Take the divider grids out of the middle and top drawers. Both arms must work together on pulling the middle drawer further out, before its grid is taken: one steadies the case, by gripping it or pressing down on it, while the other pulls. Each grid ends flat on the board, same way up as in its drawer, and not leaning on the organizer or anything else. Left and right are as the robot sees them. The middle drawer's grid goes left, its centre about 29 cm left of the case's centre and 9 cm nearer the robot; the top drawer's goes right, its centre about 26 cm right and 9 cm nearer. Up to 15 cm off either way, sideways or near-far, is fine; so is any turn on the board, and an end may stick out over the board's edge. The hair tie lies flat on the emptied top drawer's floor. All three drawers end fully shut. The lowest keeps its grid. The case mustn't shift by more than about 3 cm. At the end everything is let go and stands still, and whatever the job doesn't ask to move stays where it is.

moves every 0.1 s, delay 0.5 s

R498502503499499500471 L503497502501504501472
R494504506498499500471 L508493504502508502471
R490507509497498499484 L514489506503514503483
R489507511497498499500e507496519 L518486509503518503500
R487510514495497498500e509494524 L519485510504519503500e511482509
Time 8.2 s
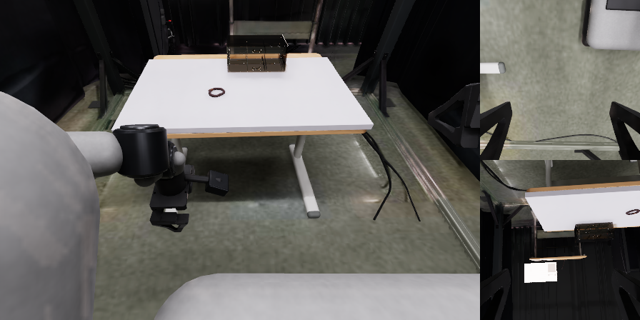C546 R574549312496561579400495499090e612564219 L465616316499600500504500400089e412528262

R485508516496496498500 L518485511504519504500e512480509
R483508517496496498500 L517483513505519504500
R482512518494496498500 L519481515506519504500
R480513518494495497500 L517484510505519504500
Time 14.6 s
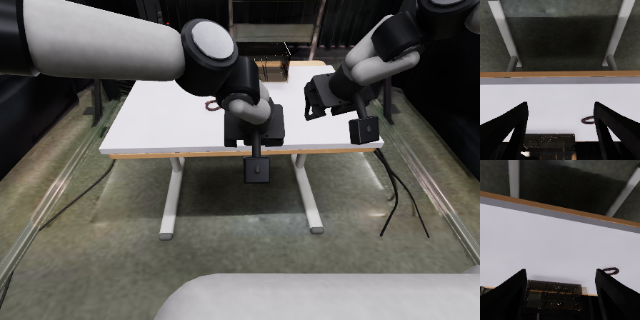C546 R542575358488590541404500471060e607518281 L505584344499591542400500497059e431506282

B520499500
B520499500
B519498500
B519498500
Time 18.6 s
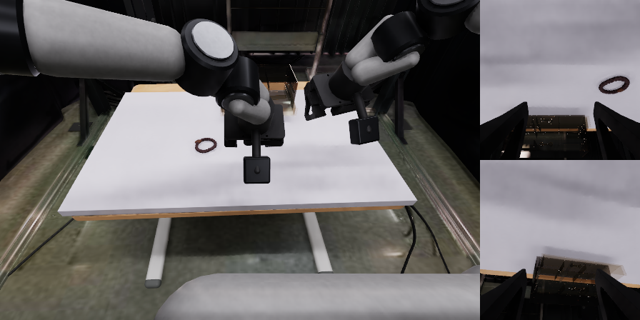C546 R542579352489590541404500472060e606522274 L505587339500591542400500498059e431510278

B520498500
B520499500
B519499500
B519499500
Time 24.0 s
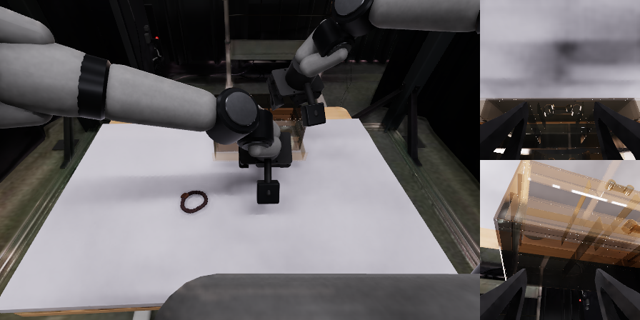C547 R527586378488591540404500471060e586518298 L513605349499587550400500498059e438520292

R501507501
R501506501 L500502500
R502506500
R502505500
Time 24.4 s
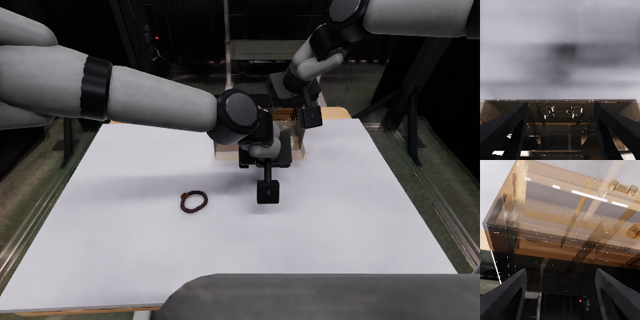C547 R527589379488591540404500471060e585519299 L513605349499587550400500498059e438521293

R502505501
R502505501
R502505500
R502505499
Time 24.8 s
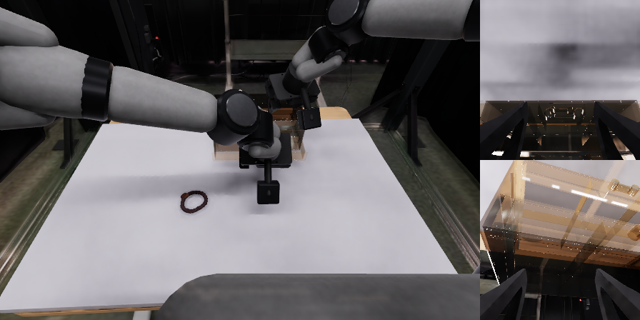C547 R527589379488591540404500471060e585519299 L513606349499587550400500498059e438521293

R502505499
R502505500
R502504500
R502504500
R502505499
R502505499
R502504499
R502504499 L500500500500501500494
R502504499 L500500499500501500494
R502504500 L499500500501500500488
R502504499 L499499500500500500488
R502505499 L500499499500500500488
R502504499 L501498500500500500488
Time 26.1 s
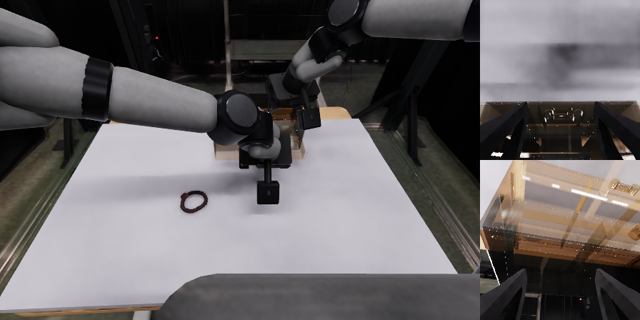C547 R527589380487590541404500471060e585520299 L513606349499587550400500498059e438521293

R502504499 L500499500500500500488
R502504499 L500499500500500500488
R502504499 L500499500500500500488
R502504499 L500500500500500500494
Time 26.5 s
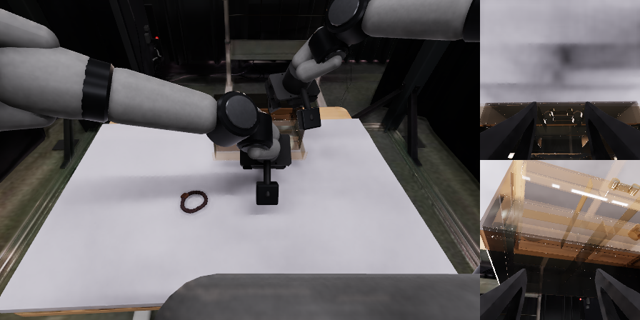C547 R527589380487590541404500471060e585520299 L513606349499587550400500499041e438521293

R502504499 L500500500500500500494
R502504499 L500500492500500500494
R502504499 L500500484500500500504
R502505499 L502501478
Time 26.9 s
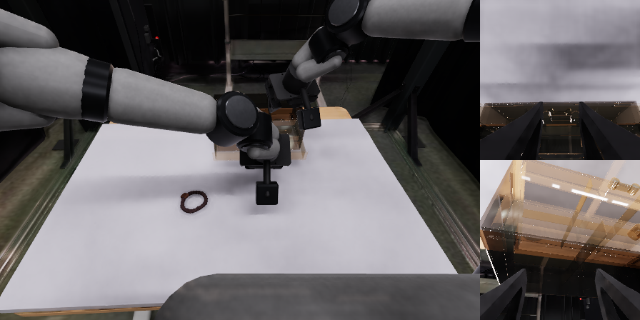C547 R527589380487590541404500471060e585520299 L512606349499587550400500499032e438521293

R502504499 L501501481
R502504499 L501500485
R502504499 L501501487
R502504499 L501501489
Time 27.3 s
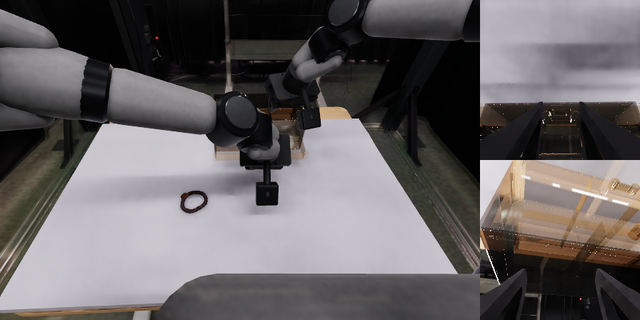C547 R527589380487590541404500471060e585520299 L513606348499587550400500499032e438521293

R502504499 L500501491
R502505499 L500500492
R502504499 L500501492
R502504499 L501501492
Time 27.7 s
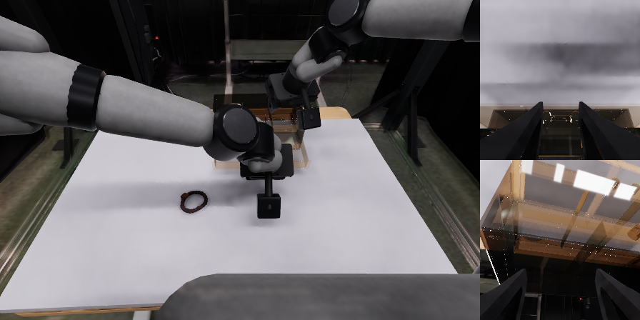C547 R527589380487590541404500471060e585520299 L513606341500587550400500499032e437520291

R502504499 L501501492
R502504499 L500501493
R502504499 L500501495
R502504499 L500500497
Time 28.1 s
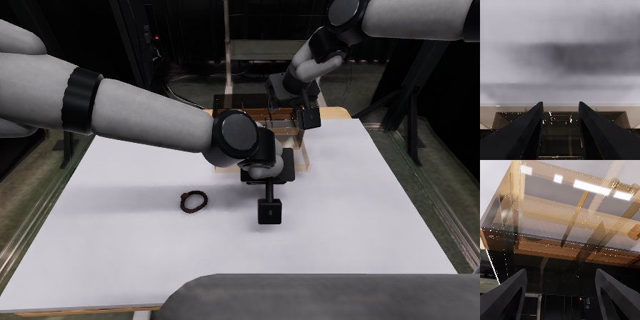C547 R527589380487590541404500471060e585520299 L513607339500587550400500499032e436520290

R502504499 L500500498
R502504499 L501501497
R502504499 L501501497
R502504499
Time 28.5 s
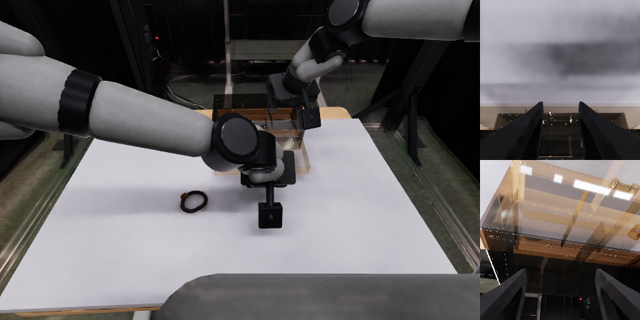C547 R527589380487590541404500471060e585520299 L513607337500587550400500499032e436519290

R502504499
R502504499
R502504499
R502504499
R502504499
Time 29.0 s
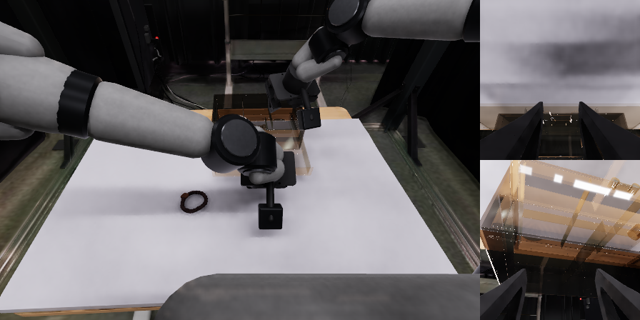C547 R527589380487590541404500471060e585520299 L513607337500587550400500499032e436519290

R502504499
R502504499
R502504499 L500500499500500500540
R502504499 L500500500500500500540
R502504499 L499499503500499500540
R502504499 L499498505501499500528
R502504499 L499498503501499500516
R502504499 L500499502500500500506
R502504499 L499499502
R502504499
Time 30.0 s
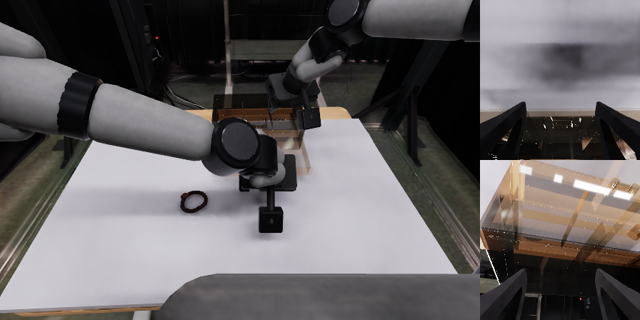C547 R527589380487590541404500471060e585520299 L513607335500587549400500500069e436520290

R502504499 L500499502
R502493499500501500500 L500488501
R503482499500503500500 L500477500498499500500
R515479493501504500500 L498474509497499500500
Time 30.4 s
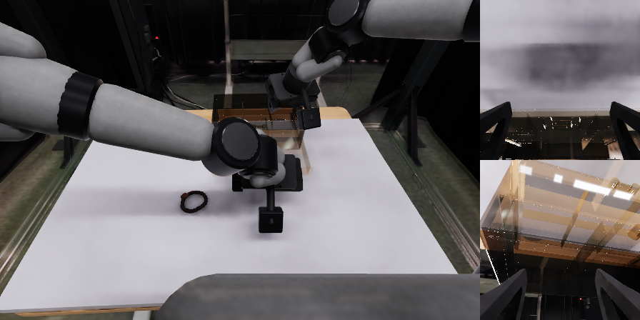C547 R527589380487590541404500471060e585520299 L513607335499587549400500499089e436519290

R528481488503505500500 L498477517497500500500
R529484488503505501500 L496484518497500501500
R529487489503505501500 L495493523497500501500
R530490487503504500500 L497500525496500500500
R532491486503504500500 L499503527497500499500
R532491485503505501500 L504511513497502499500
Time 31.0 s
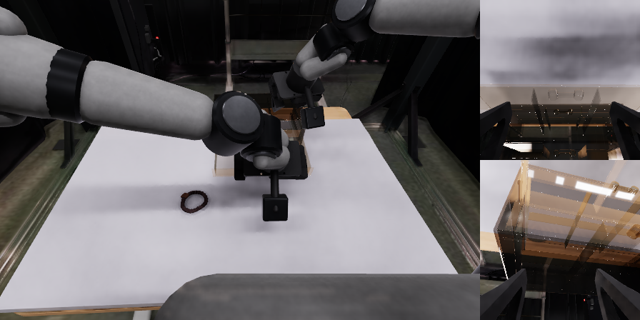C547 R530587377489591540403500474060e588519297 L514600337500589546400501499089e436516289

R532493482503505501500 L504519504
R531494481503505500500e526508470 L504521500
R527496477503505500500e524511468 L503519500
R522496474504505500500 L501520498
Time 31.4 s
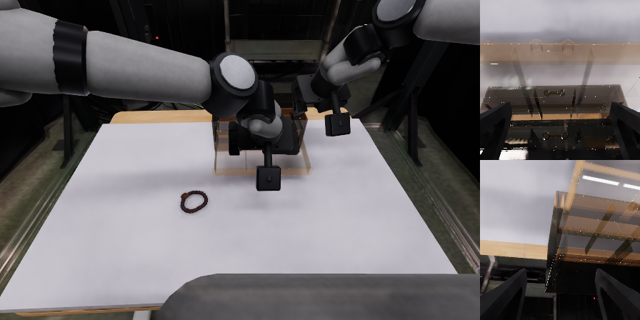C547 R542586371491590542402499480060e600521288 L511596349497590544400499497089e437516290

R519496474504505501500 L502518498
R514498476503505501500 L502510500
R508497478503504501500 L501505499
R504497481503502500500 L501502499
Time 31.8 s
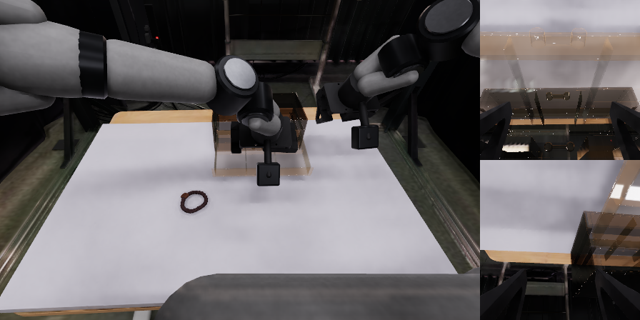C547 R554587362493590544401500486060e611526277 L512601352498590543400499498089e439519293

R503497485502502500500 L501502499
R503497488 L501502499
R502496493 L501502499
R501496495502501501500 L501502499
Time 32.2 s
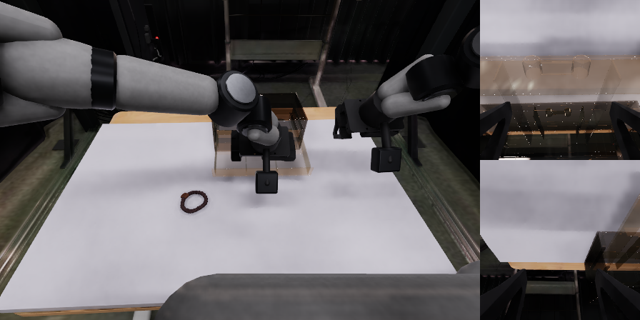C547 R561588351496589546400500492060e618534265 L512606352498591542400499498089e439522294

R501496494
R501498493
R501496495502501500500
R501496495
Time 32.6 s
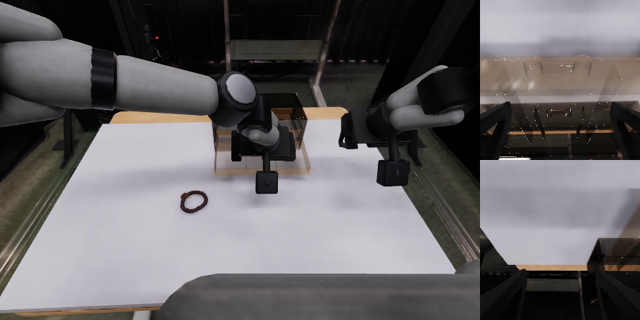C547 R562589346498588548400500495060e621540259 L512606352499591542400499499089e439522294

R501497495
R501497495
R500496496501501499500
R500495499
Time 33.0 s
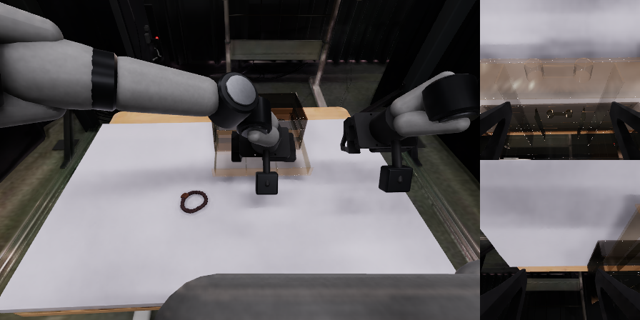C547 R562589343497587549400499496060e621543256 L512606352499591542400499499089e439522294

R500495500
R500495501
R500495501
R500495501
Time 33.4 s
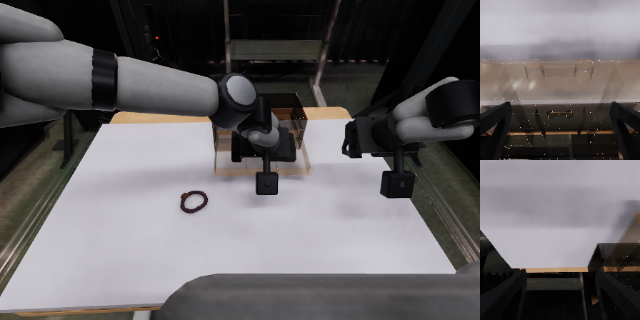C547 R563590341498587549400499496060e622545254 L512606352499591542400499499089e439522294

R500496501
R500497501
hold
hold
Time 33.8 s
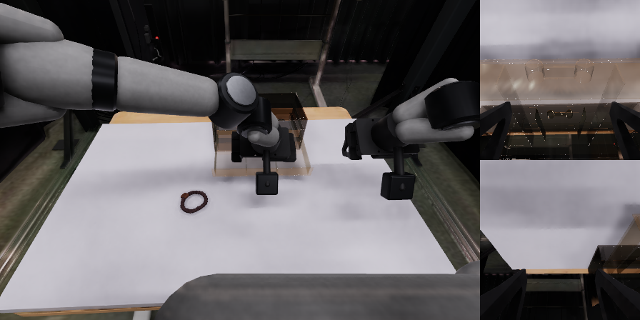C547 R563590341498587549400500496060e622545254 L513606352499591542400499499089e439522294

L500500500500500500494
L500500500500500500494
L500500500500500500488
L500499500500500500488
L500499500500500500488
L500499500500500500488
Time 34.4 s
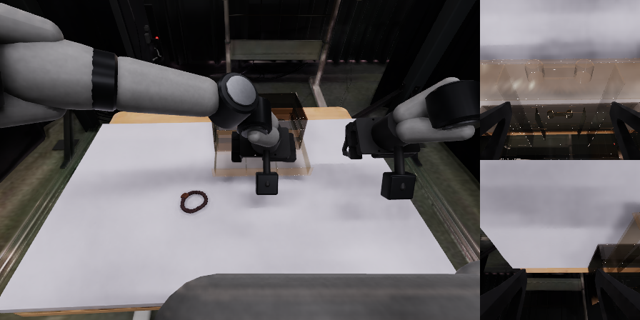C547 R563590341498587549400500497060e622545254 L513606352499591542400499499088e439522294

L500499500500500500494
L500499500500500500494
L500496500496499499494
L500493500492499499504
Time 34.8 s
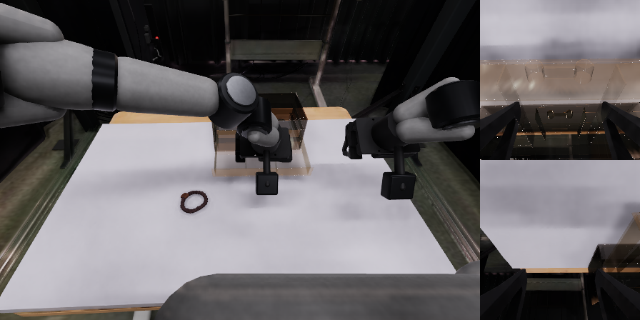C547 R563590341498587549400500497060e622545254 L513606352499591542400499499073e439522294

L499489500486499500500
L499486499483500501500
L499486498484500501500
L499487498485500500500
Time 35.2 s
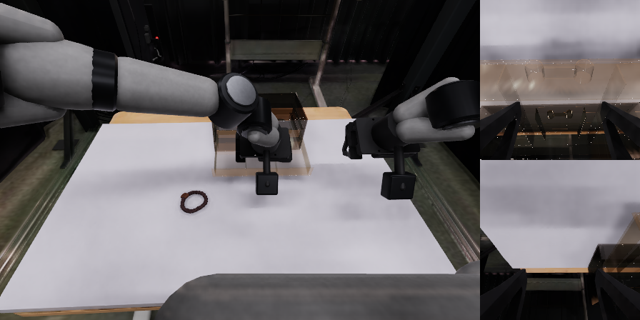C547 R563590341498587549400500497060e622545254 L512606352499591541400500499072e440522295

L500489490491500500500
L501490483497500501500
L501486477
L498479482
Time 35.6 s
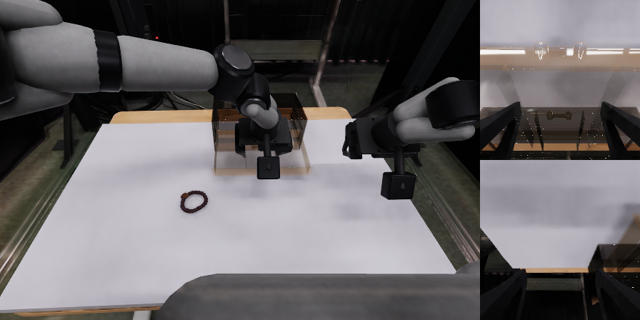C547 R563590341498587549400500497060e622545254 L512603351500597523400501497072e441521296

L487474489
L477473493502498501500
L465482497503497502500
L461492497503497502500
